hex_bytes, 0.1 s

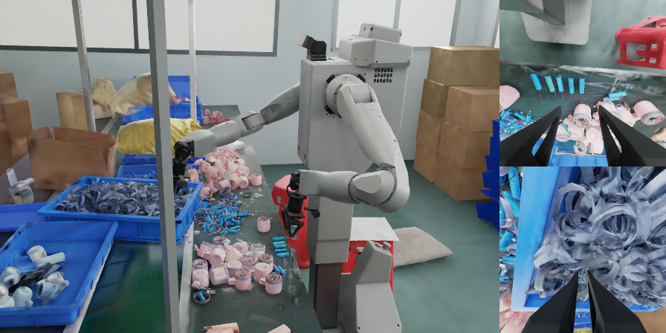R -339 794 1851, -20 98 8, -93 -16 -34, 15. L 157 834 1546, -16 99 -1, 16 1 -99, 59. Camera 947, 0 34 94, 100 0 0

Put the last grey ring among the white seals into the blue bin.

8008027398078057FCD3A80080080080080080055E
